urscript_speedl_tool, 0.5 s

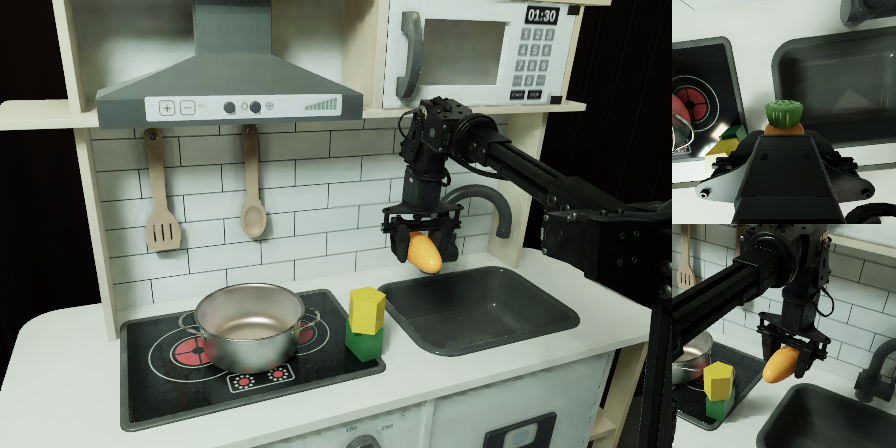R 107 249 543, -2 100 3, 97 1 26, 35. Camera 358, 1 38 93, 100 -4 0

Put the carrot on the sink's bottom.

speedl(in_tool([0.024, 0.098, 0.033, -0.03, 0.00, 0.00]), a=5)
rq_move(255)
